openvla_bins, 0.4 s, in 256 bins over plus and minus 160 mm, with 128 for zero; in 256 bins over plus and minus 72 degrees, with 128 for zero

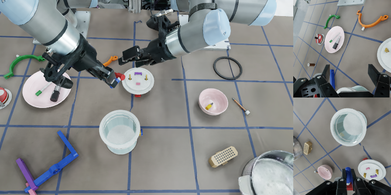R -103 -44 619, 44 45 78, -73 -32 60, 12. L -60 -113 701, -76 20 61, 62 -1 78, 76. Camera 801, 5 -50 -86

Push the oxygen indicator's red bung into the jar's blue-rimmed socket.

128 128 128 128 128 128 1 140 143 101 100 114 144 219
